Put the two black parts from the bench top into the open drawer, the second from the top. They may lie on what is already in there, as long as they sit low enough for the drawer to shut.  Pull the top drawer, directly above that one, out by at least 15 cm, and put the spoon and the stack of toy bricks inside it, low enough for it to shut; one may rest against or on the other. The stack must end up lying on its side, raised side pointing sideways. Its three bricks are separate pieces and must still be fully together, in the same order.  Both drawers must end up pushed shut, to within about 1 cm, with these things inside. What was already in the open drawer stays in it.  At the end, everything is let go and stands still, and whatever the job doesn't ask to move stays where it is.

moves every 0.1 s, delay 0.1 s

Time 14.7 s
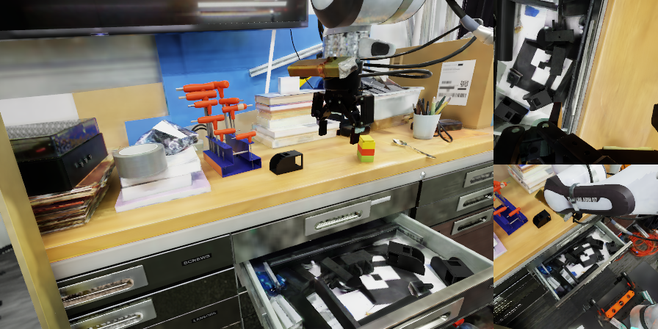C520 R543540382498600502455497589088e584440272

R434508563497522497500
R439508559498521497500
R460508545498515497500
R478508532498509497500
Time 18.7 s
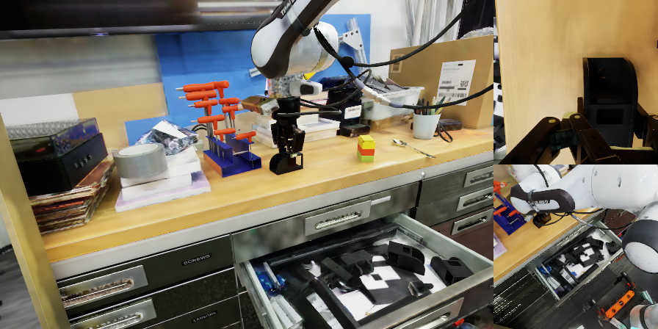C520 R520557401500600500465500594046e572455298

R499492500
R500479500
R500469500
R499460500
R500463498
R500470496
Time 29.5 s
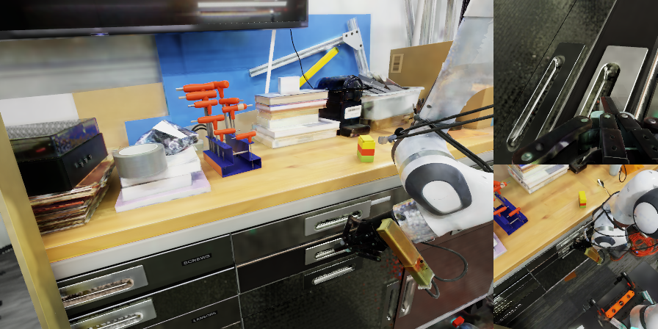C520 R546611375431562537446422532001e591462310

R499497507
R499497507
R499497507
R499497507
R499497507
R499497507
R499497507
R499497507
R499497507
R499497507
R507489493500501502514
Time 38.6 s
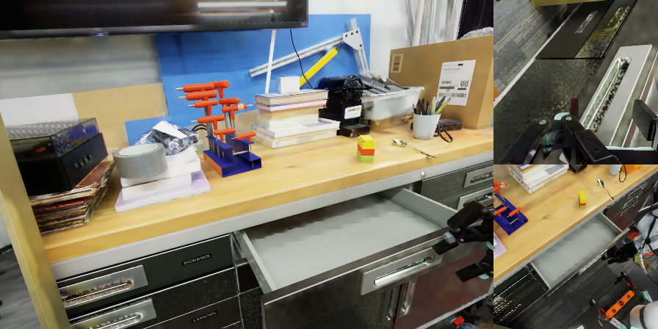C520 R578582330426566510438427528058e598438267

R518424537513470495509
R512433543522472499515
R508443546528473502508
R505453549532473504513
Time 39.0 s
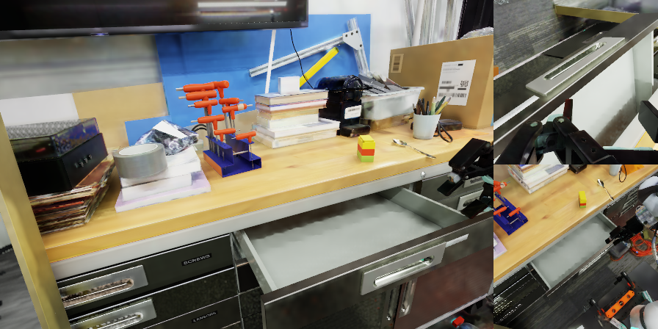C520 R585561343431572500428431499072e596436257

R503460551534472505507
R500468557535471505509
R497474564536471505500
R494484571536471505505
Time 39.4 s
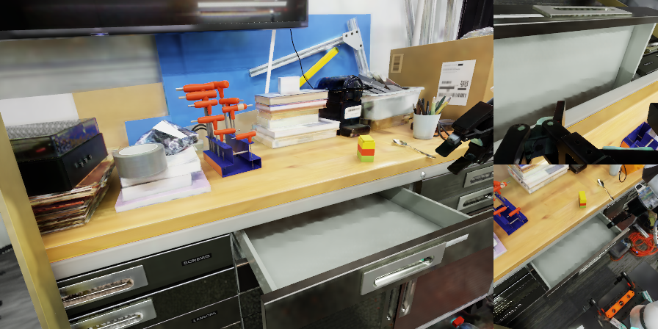C520 R589548358431572507432440458084e596437259

R493491575536471505500
R492500580537471504500
R492506584537472503500
R492509583535474502500
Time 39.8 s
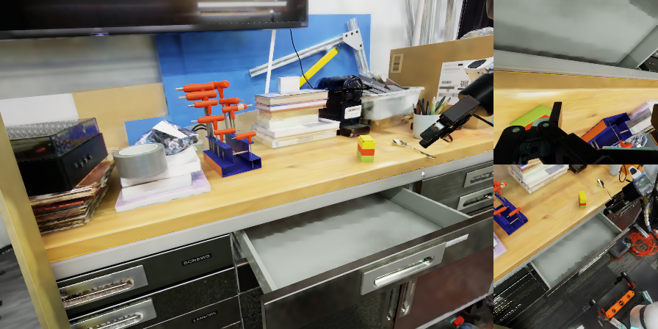C520 R589544378429569515447462424088e599439271

R492511581534475501500
R491510570529479501500
R491509561525482501500
R490506542517487502500
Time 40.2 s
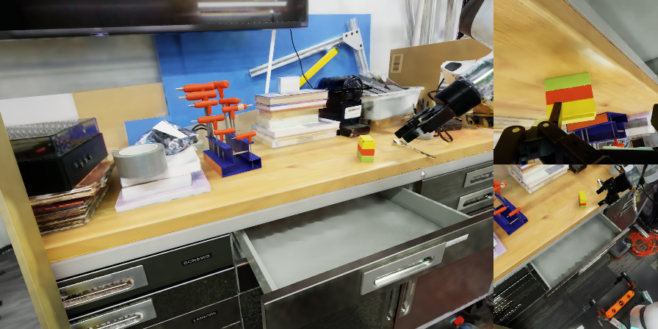C520 R590547399427565519465489407088e602446287

R491502527511491503500
R491499515507495503500
R490497509505496504500
R490496506504497504500
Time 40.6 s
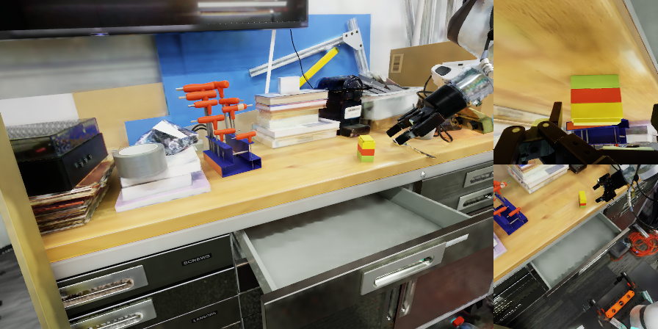C520 R590549406427565520471497404088e604450293

R489496505504497504500
R491498503503497504500
R494499501501498503500
R497500501
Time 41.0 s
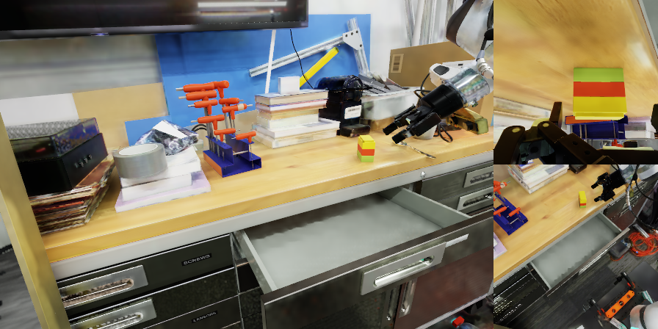C520 R588548407424562521473500404088e604450294

hold
hold
hold
hold
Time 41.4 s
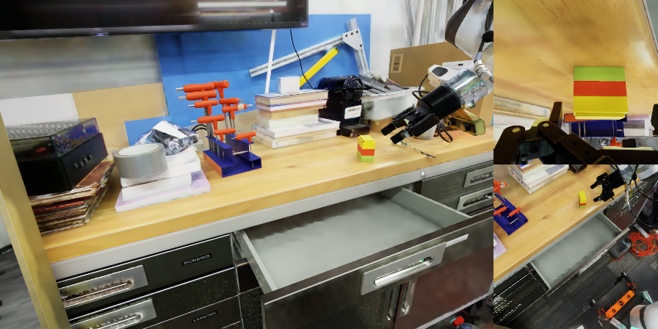C520 R588548407424561520474500403088e604451295

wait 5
R489507501500498500495
R478514504500496499495
R468523507500496499500
R462530510500497499500
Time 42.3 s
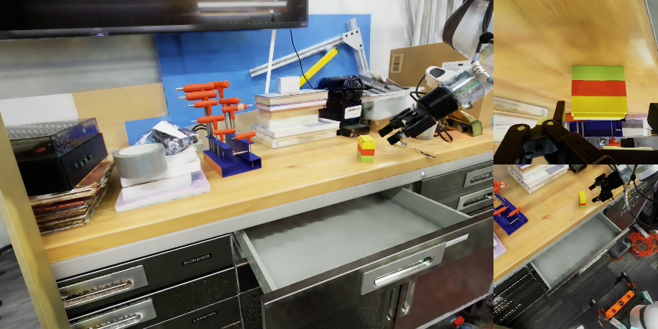C520 R585549407423561518476499403083e604451296

R467530512
R473527512
R485518510502500498500
R494510508502501498500
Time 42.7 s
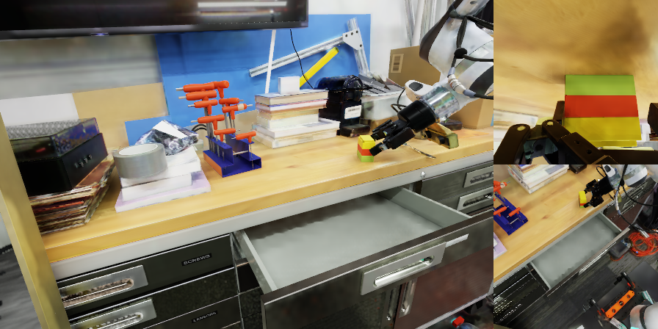C520 R574556409422560515479497402083e602454299

R500505507502501497460
R502503507502501497460
R501503506502501497460
R501504505502501497460
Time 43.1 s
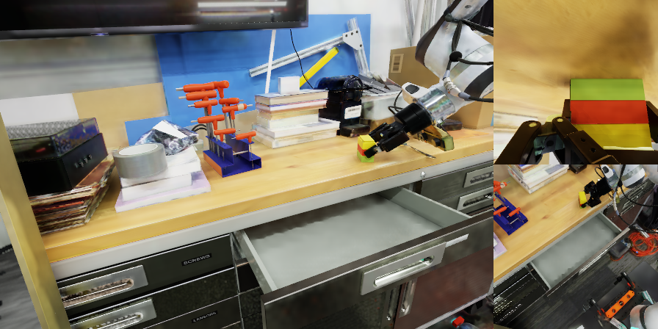C520 R574557409422560516479498402067e602455300

R500505503501501498460
R500505502501501498460
R500505501501500498460
R500505500
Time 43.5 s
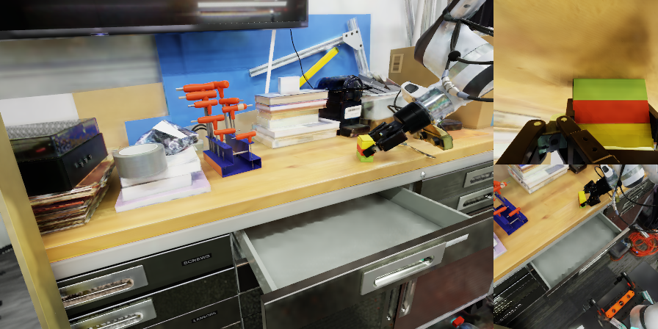C520 R574557411422561517478499402064e601455300

R501505499
R501505499
R501505498
R503493498
R505482497
R505472497
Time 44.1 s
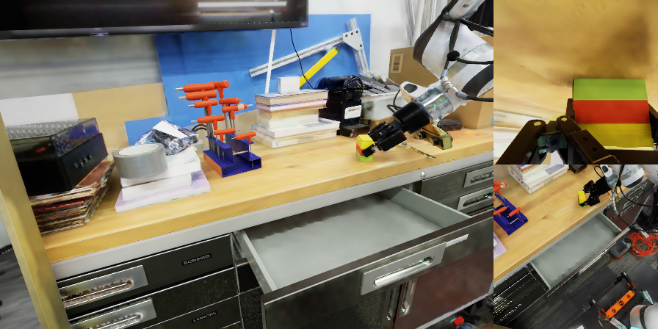C520 R574557411423561517478500402064e601454300

R504462496
R503466495
R501473493
R500482491496500501490
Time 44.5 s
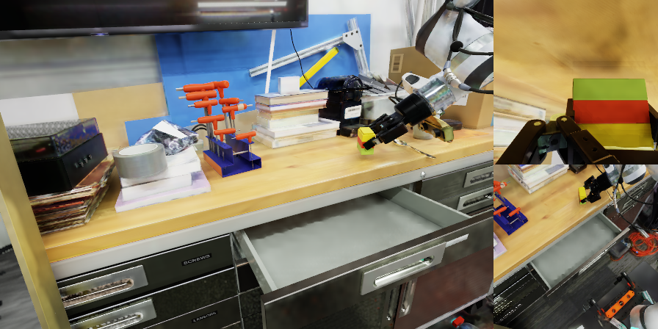C520 R575551413424562520478504403064e601453298

R500488490495500501490
R500490490495500501490
R500490491496499501490
R500491493
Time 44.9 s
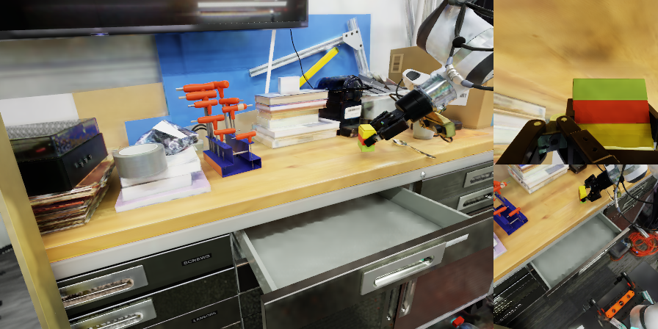C520 R575549412424562518478501403064e601452297

R500494496
R499498498
hold
R499502499
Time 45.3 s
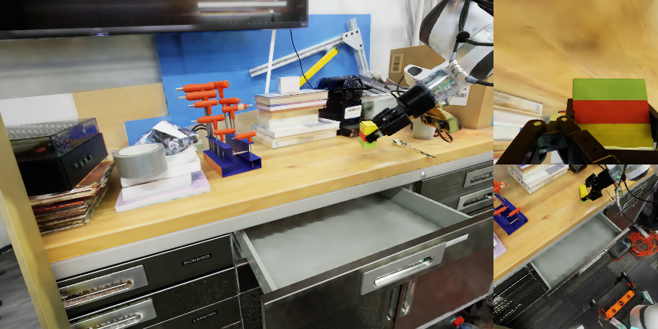C520 R575547410423562517478500402064e601451296

R500502500
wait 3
R504501493503498495490
R507502485506496490490
R512501473511493482490
R515499464515491476490
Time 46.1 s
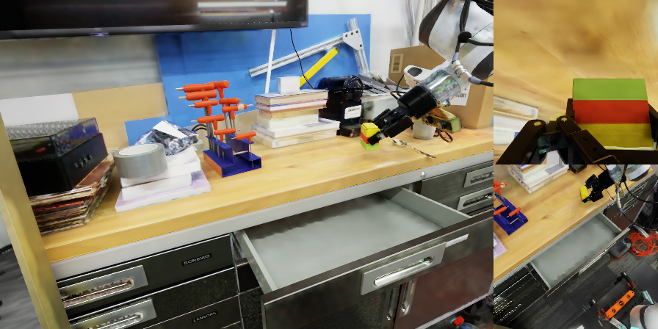C520 R576548408426565515481501402064e600450294

R518497454519488471490
R519496447521486467490
R520499444521485465490
R520503443521484464490
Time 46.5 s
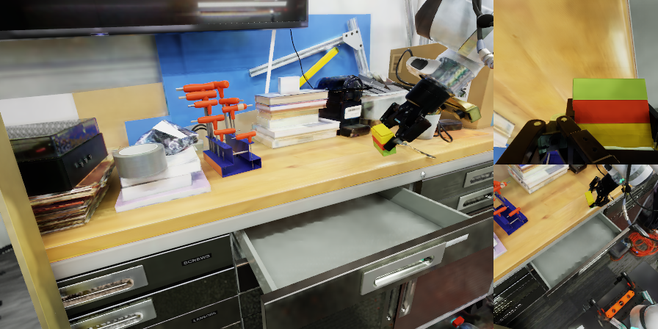C520 R581549398446582519496519402064e596443281

R518510449519483464490
R515516454518482464490
R511521465515482467490
R508523473513484469490
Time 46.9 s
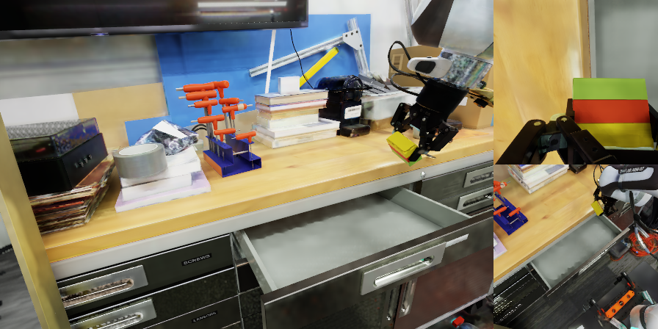C520 R587553384475593526522532408064e593437265

R506524482510487473490
R505523488509489476490
R505524494507490478490
R504526498507491479490
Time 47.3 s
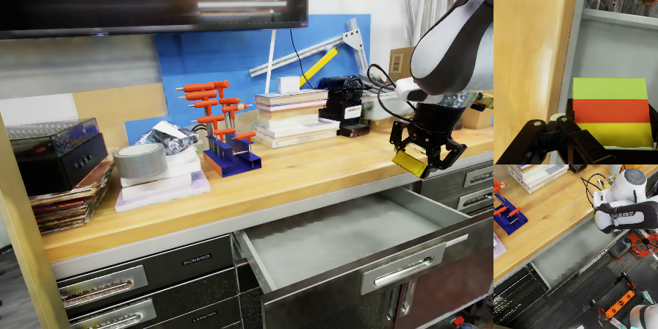C520 R588560378497595531543530415064e591436261

R502526502506492482490
R499526505505493485490
R497526507504493487490
R495526509504493487490
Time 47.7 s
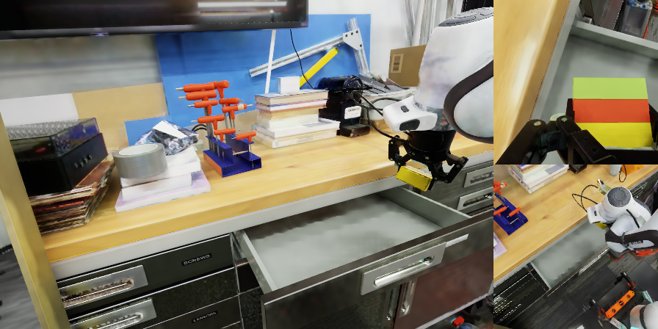C520 R591568375517592536559520421064e591437265

R494528512504492485490
R495531513503492483490
R495539514504491480490
R493547515504490478490
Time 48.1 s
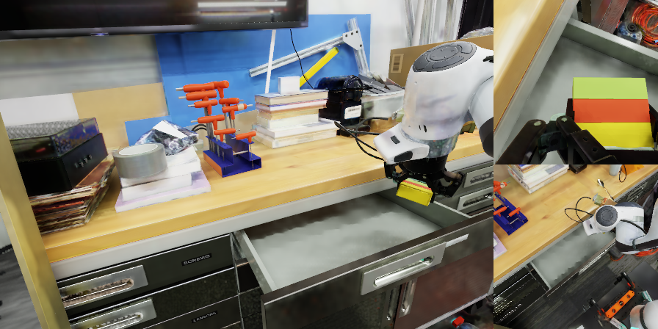C520 R592576374531586541569510428064e592439273

R489555515503493485490
R486561514502496494490
R487554513
R490547512
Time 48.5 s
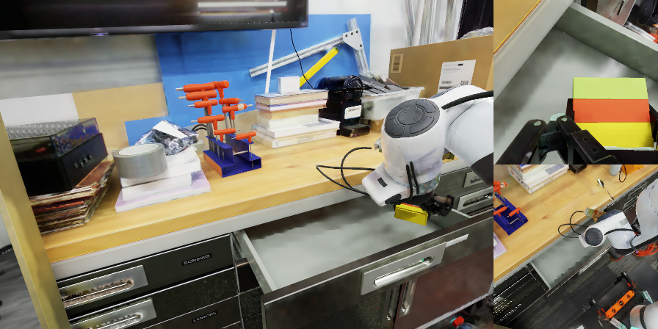C520 R593590375542578546574499433064e594445286

R492531511
R492518509
R492509508
R492504507
